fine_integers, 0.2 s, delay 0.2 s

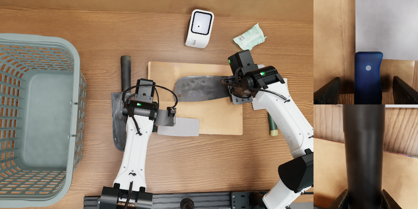R 417 -164 73, 2 -21 -98, -99 -17 1, 31. L 317 154 60, -5 -25 -97, -100 4 4, 53. Camera 296 205 851, 9 -9 -99, -1 -100 9
41702,-16412,7328,22809,-19268,2327,3064,31698,15378,6003,20317,-21024,2074,5256

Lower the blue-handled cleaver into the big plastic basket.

41599,-16569,7360,22716,-19024,2667,0,32434,15129,6300,20574,-20912,2447,5356
